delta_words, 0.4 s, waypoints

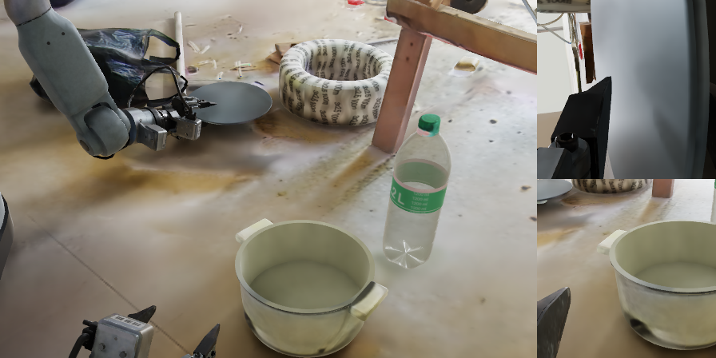R -90 492 450, 33 21 92, 94 0 -34, 74. L -132 683 1260, 65 24 72, -16 97 -18, 36. Camera 721, 0 57 82, 100 0 0

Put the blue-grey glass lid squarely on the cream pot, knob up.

R right 0 tipaway 0 open 1 L left 3 down 2 tipaway 0 close 15
